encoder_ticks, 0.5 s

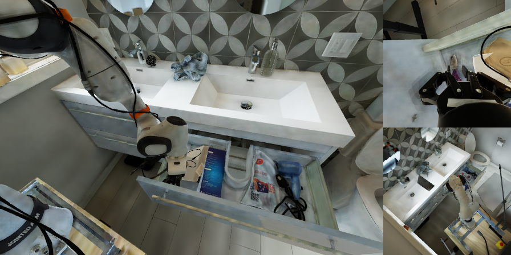R joints -2 46 -24 -131 27 155 51, 337 -257 -232, -30 0 -96, 94 -15 -29, 42. Camera 122 -491 451, 61 35 -71, 45 -89 -5
2026,2567,1771,560,2358,3809,2626,42

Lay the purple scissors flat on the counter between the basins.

2000,2587,1799,563,2373,3840,2621,41
